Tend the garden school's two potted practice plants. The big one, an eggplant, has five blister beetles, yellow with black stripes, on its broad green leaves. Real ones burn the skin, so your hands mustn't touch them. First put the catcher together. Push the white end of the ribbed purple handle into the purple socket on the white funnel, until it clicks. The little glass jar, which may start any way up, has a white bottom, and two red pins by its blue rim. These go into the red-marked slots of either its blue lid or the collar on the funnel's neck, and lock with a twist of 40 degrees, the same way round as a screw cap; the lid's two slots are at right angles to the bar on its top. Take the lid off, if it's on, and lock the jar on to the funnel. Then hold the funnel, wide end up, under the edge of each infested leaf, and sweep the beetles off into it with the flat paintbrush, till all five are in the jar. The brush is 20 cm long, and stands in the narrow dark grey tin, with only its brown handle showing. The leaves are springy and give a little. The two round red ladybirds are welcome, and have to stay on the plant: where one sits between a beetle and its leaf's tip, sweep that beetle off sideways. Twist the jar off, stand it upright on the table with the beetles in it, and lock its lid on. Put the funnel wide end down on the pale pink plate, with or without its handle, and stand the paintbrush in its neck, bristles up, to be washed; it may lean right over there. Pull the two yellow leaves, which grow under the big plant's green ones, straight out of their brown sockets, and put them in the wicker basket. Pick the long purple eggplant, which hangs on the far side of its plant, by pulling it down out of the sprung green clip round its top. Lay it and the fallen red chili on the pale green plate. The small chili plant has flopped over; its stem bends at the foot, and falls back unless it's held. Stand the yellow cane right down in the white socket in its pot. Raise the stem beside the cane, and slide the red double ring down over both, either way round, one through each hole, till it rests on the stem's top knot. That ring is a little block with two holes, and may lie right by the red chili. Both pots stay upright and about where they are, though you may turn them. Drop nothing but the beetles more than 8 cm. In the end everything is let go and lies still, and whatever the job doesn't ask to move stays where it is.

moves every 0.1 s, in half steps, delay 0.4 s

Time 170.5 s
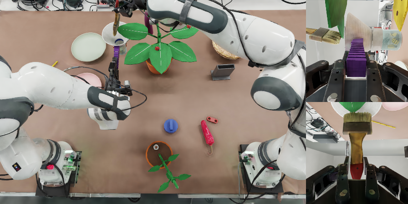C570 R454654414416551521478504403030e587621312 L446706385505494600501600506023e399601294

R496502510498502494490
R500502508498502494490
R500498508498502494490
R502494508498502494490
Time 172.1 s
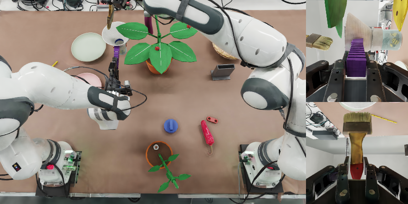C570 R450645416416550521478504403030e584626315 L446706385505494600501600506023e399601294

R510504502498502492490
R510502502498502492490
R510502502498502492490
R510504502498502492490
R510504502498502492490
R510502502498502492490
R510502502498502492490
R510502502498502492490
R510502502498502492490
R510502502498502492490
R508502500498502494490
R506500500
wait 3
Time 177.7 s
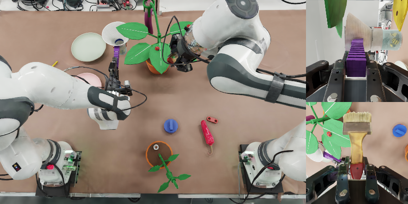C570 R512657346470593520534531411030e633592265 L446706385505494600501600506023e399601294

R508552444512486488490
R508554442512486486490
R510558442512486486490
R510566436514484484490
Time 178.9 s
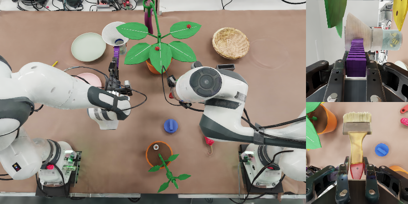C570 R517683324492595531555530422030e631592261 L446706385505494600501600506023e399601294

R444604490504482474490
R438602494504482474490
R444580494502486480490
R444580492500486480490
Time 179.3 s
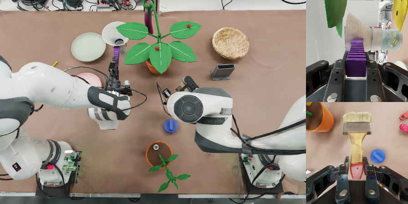C570 R516694320499593537564529428030e626592263 L446706385505494600501600506023e399601294

R444582490502484480490
R444588488504482476490
R450576482502486480490
R448584478502486480490
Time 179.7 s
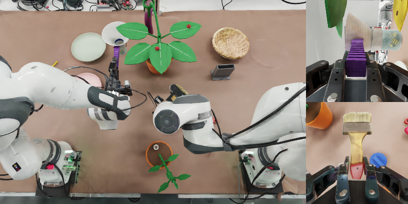C570 R510709320509590542572523435030e611595275 L446706385505494600501600506023e399601294

R446588480502484478490
R444594482504484476490
R452582482502486480490
R452588482502486480490
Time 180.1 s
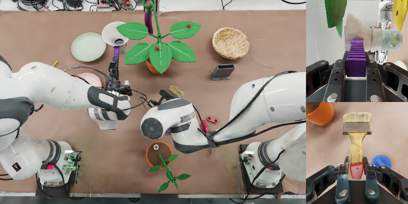C570 R505719321515587546578518440030e599600283 L446706385505494600501600506023e399601294

R454592484502486478490
R456590484502486478490
R456596482502486480490
R460596482500488482490
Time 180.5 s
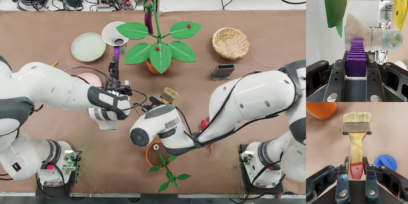C570 R500730321521584551583513445030e588608289 L446706385505494600501600506023e399601294

R468584482498488484490
R476574482498492488490e448556492
R482560482496492490490e460544490
R486550482496492492490
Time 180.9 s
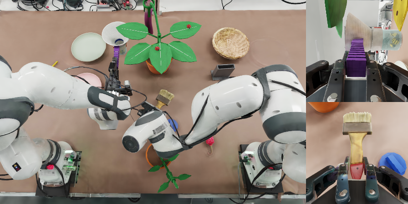C570 R496741321525580555586507450030e577617291 L446706385505494600501600506023e399601294

R488540478494492494490
R490538478494492496490
R492536480492494496490
R492538480492494496490
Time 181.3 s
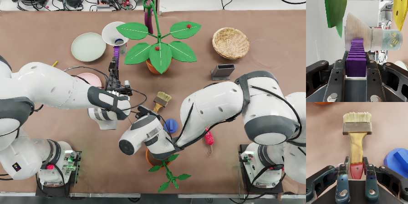C570 R493750322528577557587505451030e571625292 L446706385505494600501600506023e399601294

R490538480492494498490
R490538478494494498490
R490538478494492498490
R490532478494494498490
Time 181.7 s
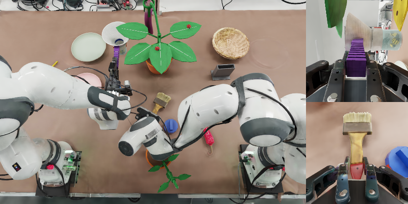C570 R493753322529577557587504451030e568627291 L446706385505494600501600506023e399601294

R490528476494494498490e488512490
R490524476494494500490e490510490
R490522476492494500490
R492522474492494498490
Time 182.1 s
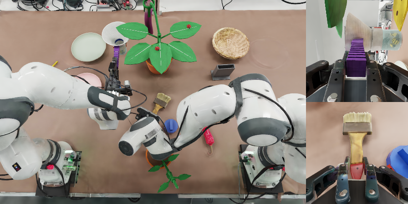C570 R493755322529577557587503451030e568628291 L446706385505494600501600506023e399601294

R494520474492496498490
R496520474492496498490
R496520474492496498490
R496520474492496498490
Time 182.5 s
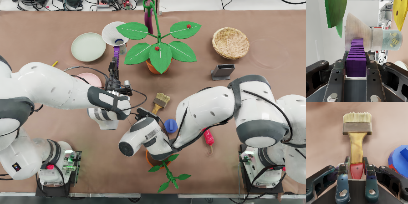C570 R493756322529576558588504452030e567629290 L446706385505494600501600506023e399601294

R496520474492496498490
R496520474492496498490
R498518476492496498490
R500516482492498498490
R502510488494498498490
R502504494
R502502496
R502500496
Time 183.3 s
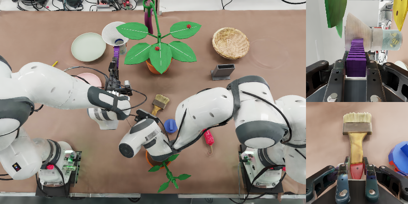C570 R492758320527577558588503453030e566629290 L446706385505494600501600506023e399601294

R502500496
R502500496
R502500496
R504500496
R504500496
R504500498
R504500498
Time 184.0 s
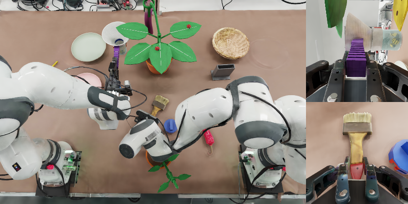C570 R492759320527578557589503454030e566630290 L446706385505494600501600506023e399601294

hold
R502500498498502498514
R502500498498502500505
R502500500500502500505
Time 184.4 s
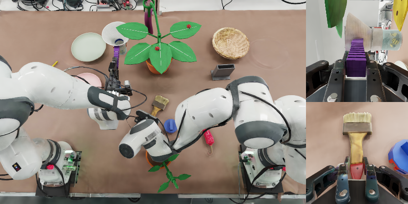C570 R492759320527578557589502454030e566630290 L446706385505494600501600506023e399601294

hold
hold
hold
hold
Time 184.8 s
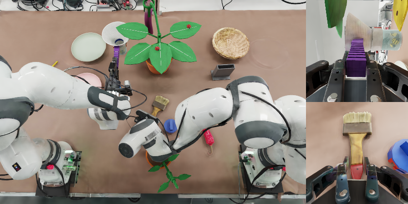C570 R492759319528578556589501454035e566630290 L446706385505494600501600506023e399601294

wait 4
R502500500500500500518
R500500500500500500518
R500500500500500500517
R500500500500500500506
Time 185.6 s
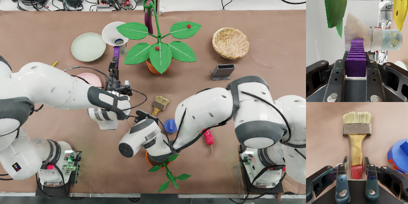C570 R492759319528578556589501454035e566630290 L446706385505494600501600506023e399601294

hold
hold
hold
hold
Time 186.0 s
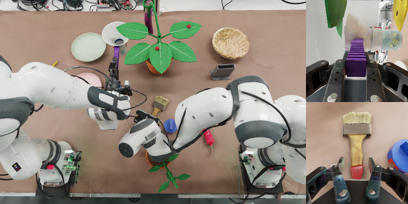C570 R492759319528578556589501454053e566630290 L446706385505494600501600506023e399601294

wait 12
R504494500
R506488500
R514472500
R520458500
R532434502500500500505
R542414502498500502505
R552404500492500506509 L496502492
R556402500488498510505 L492502486502498498490
R556412500478498518508 L480506466504498498490
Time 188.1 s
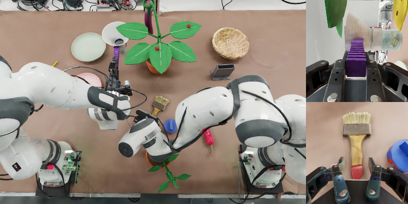C570 R492758319528579555588501453053e567629291 L446706385505494600501600506023e399601294

R554426500472498524500 L470510446506496496490
R552438500468498528508 L459514426508496496490
R550446500468500528505 L455516414510494496490
R544456498472500524505 L459514422508496496490
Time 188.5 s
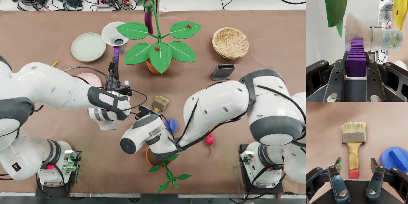C570 R495747319526581552588503452062e574620291 L445706384504494600502600506023e400601294

R540460496474500524505 L459514422508496496490
R536460492474498526500 L455514422508496496490
R532462492476498524500 L455512426508494496490
R534458496476500526500 L455514422510496496490
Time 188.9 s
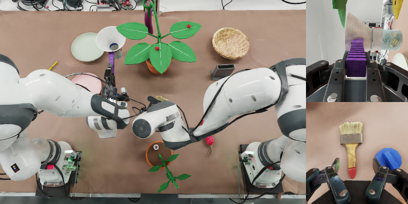C570 R498740320516590540587506451070e586610292 L440707377500490600503599510023e402602292

R534454498476500526500 L453516418510496496490
R532456498478500526500 L457516424508496496490
R534454500478500526508 L455518422508496496490
R534454500478502526508 L453516420508494496490
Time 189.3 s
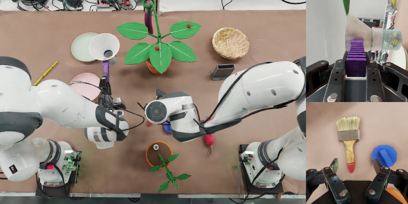C570 R501736319504597524585509448075e596603291 L433709364496485599505599515023e408604290

R532456502480502526507 L455514426508494496490
R532452506480502528500 L457514420510496496490
R534452506480502530500 L459514418510498494490
R532456508486502524500 L467512430508498496490
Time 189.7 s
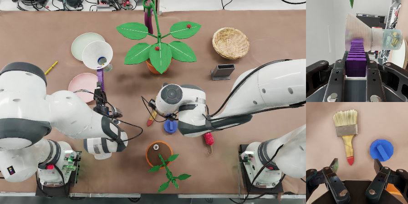C570 R504732318492599508583511446079e604599288 L427711352492481598507598520023e414608289

R534452512484502526500 L487506426510504496490
R532448510480504530500 L503496424510506494490
R534446508474504532500 L529482426512514492490
R538444512474504530500 L549472428512522492490e518512468
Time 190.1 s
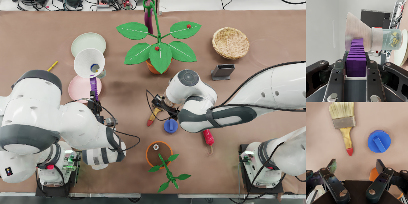C570 R506728317479597492581513443083e609597284 L420712341489476596509596525023e421612286

R534450514480504524500 L548472446510520494490
R532452512482504524500 L552466452510522494490
R530454508480504524500 L554464458508522494490
R528456506480504524500 L554464462508522494490
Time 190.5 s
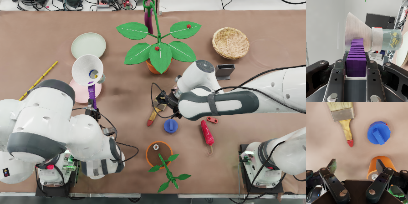C570 R508723317464591478578516439083e613595280 L421711330494470595512595530023e426616281

R530454508478504524500 L562460460508524494490
R530452510478506526500 L572456457508528494490
R528454508480506526500 L572458461508528494490
R530454508478506526500 L578454461508530494490
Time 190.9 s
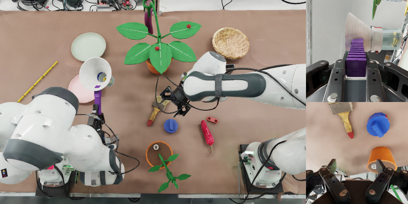C570 R511718317453582467575517436083e616594278 L429705323504465593518592534023e427616277

R530454506478506526500 L580448461508532494490
R528456506480506526500 L576448463508528496490
R528456508478506526500 L580444463508528498490
R528456508476506526500 L582440461510528498490
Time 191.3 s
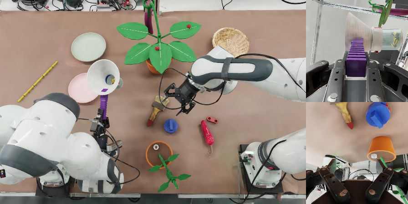C570 R513713318444571457572516433083e617594279 L438700316514459590525590536023e427616273

R526460508478506524500 L578440465508526496490
R524462510476508526500 L580438467510526496490
R522466510474508528500 L584436467510526496490
R518472510476508526500 L580438473510524496490
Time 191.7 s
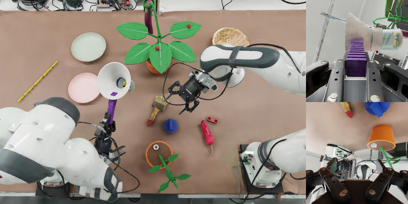C570 R516708317436557449570515430083e619594281 L448695310526454585533587537023e426615270

R518476512474508526500 L582438475510524494490
R516476514474508526500 L586436479512524494490
R516478514474506524500 L582438481512522494490
R516476514474506526500 L584438481514520494490
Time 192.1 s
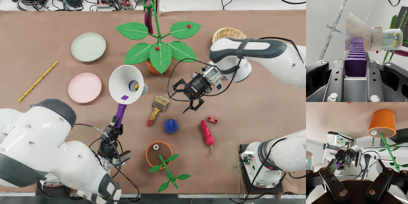C570 R519702317429541443567514427083e620594283 L459689304536449578540584536023e424614268

R516474516472508526500 L586436479514522492490
R514476516474508526500 L582440479512520494490
R516476518472508526500 L584438479512520494490
R518476516470508526500 L586436477514522494490
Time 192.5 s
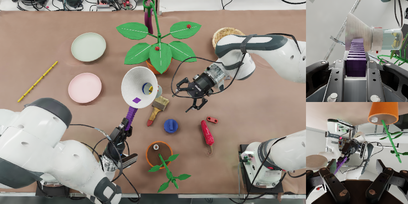C570 R521698317425527440565512425083e620595287 L469684301542444572547581535023e423612268

R514478516474508524500 L578440479512520494490
R516476518470508528500 L574442481512518494490
R518470518466508530500 L572444481512518494490
R522466518462508534500 L562450484510514496490
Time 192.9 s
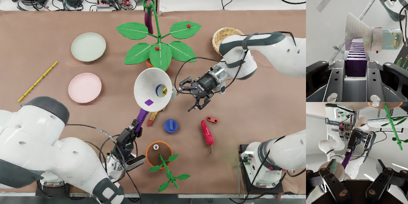C570 R524692317422506438562509422083e620597294 L482677297547438562555576534023e422611268

R524468522460510534500 L550458488508510498490
R524470522458510534500 L534468494506506502490
R524470522458510534500 L524474496504504504490
R524470520458510534500 L518478498
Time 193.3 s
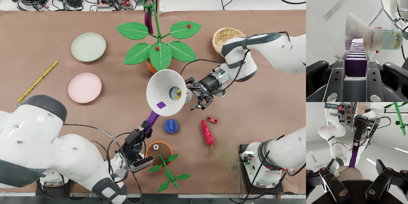C570 R526687317422485439561505421083e619600301 L492672294550432554562572532023e422611269

R522472518460510534500 L514480500
R514484514470508524500 L514480500
R512486512472506520500 L514480500
R510486510476506518500 L514480500
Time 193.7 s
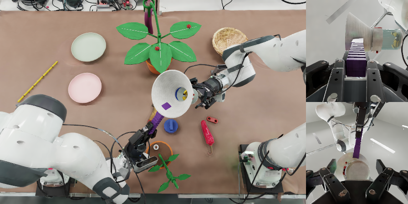C570 R530680318426459447559499419083e618605311 L495670293550430551564570532023e422611269

R510484510478506516500 L514480500
R506490510482506512500 L512482502
R506492508484506512500 L506486502
R506492508482506512500 L500492502
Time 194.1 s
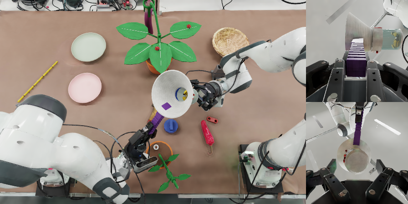C570 R533676319432440457558493419083e617610319 L495669293550430551564570532023e421611269

R508492508482506512500
R506498506484506508500 L496504500
R504500506486506506500 L496506500
R502504506490506502500
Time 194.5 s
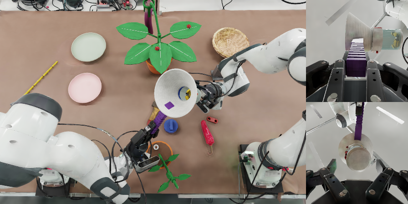C570 R535673320437432462558491419083e617613322 L497667293551430551563570533023e420609269

R500506504494506500500
R500508502496506498500
R498508502498506498500
R498508502498506498500
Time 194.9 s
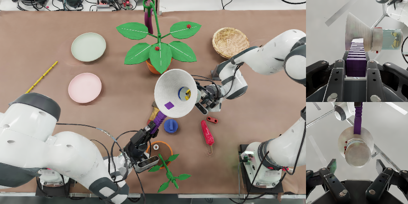C570 R536670320442425467559489420083e616616325 L497667293552431550563571532023e419609269

R498508502498506498500
R498508502496504496500
R498508502496504496500
R498508502496504496500
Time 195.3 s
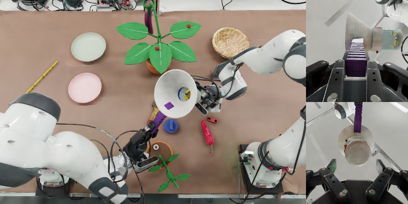C570 R536670320442425468558489420083e616616325 L497667293552431550563571532023e419609269

R498508502496504496500
R498508502496504496500
R498508502496504496500
R498508500
R498508500
R498506500
R498504500
R498504500
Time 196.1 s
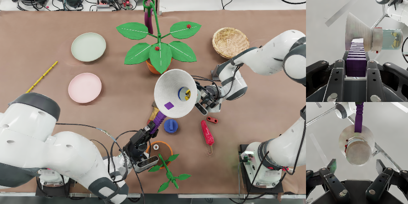C570 R536670321442424470557488419083e616616325 L497667293552431550563571532023e419609269

R496502500
R496502500
R496502500
R496502498
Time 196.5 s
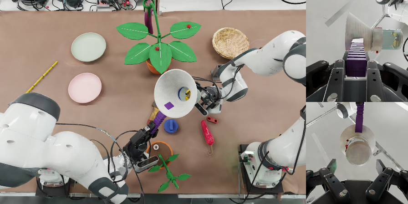C570 R536671321441424471557487419083e616617326 L497667293552431550563571532023e419609269

R496502498
R496502498
R496502498
R496502498
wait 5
R498496498
R496494498
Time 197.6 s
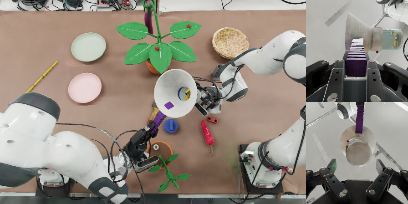C570 R536671321441425471556487418083e616617326 L497667293552431550563571532023e419609269

R490486494
R484478488500500502500
R478468482498498502500
R474460478
R476458476498496500500
R478458474
R484464476500496498500
R490470480
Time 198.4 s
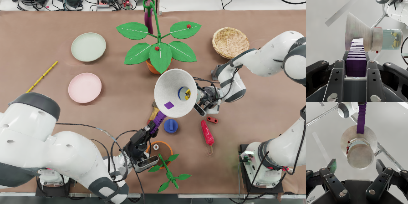C570 R533669320442423473556487418083e615616325 L497667293552431550563571532023e419609269

R496478484
R498484488
R500488492
R500490492
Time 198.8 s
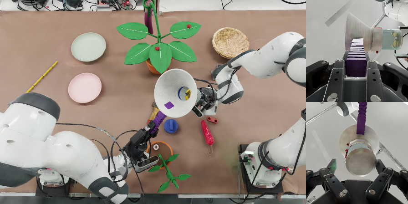C570 R530665318443422474556486418083e614614323 L497667293552431550563571532023e419609269

R500490492
R500490492
R500490492
R500490492
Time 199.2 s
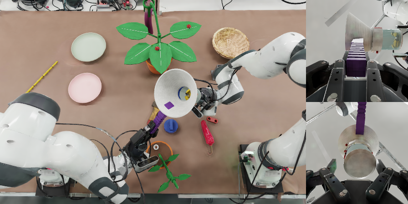C570 R529664318443422474556486418083e614613321 L497667293552431550563571532023e419609269

R500490492502498498460
R500492494502498498460
R500496496502500498460
R500500498500500498460
R500500500500500500460
R500500500500500500460
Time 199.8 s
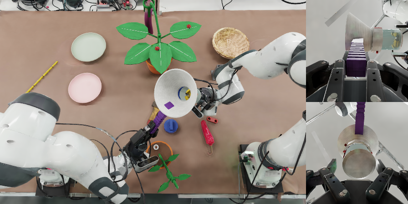C570 R529663317443422474557486419075e614612320 L497667293552431550563571532023e419609269

R500500500500500500460
hold
hold
hold
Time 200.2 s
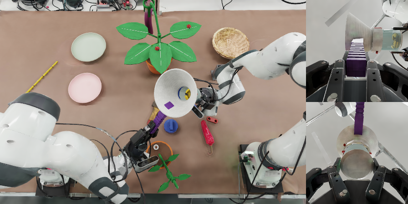C570 R529663317442423473557486419065e614611319 L497667293552431550563571532023e419609269

hold
hold
hold
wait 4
R498498500
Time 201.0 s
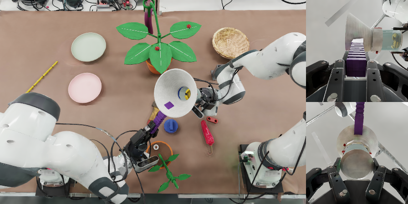C570 R529663317442423473557485419065e614611319 L497667293552431550563571532023e419609269

R496494498
R494492498
R492490496
R494490494
R496492494
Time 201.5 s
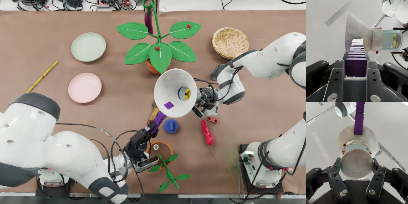C570 R529663317442423473557485419065e614611319 L497667293552431550563571532023e419609269

R496492494504502502490
R496492494506504504490
R496494494514514508490
R496494494520522510490
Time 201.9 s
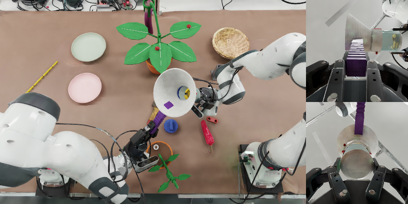C570 R529662317442423474556485419065e614611319 L497667293552431550563571532023e419609269

R496494494526532514490
R494498496530536514490 L502502498
R494502498532540514490 L504502494
R494508502534542514490 L506502492
R496514506534544514490 L508502490
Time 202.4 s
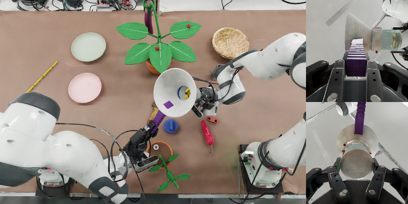C570 R529662317442423474553488416065e614611318 L497667293552430550563570533023e419609269

R500520508534542514490 L510500488
R502524510532540514490 L510500488
R504528512530538512490 L510498486
R502528512526532510490 L510498486
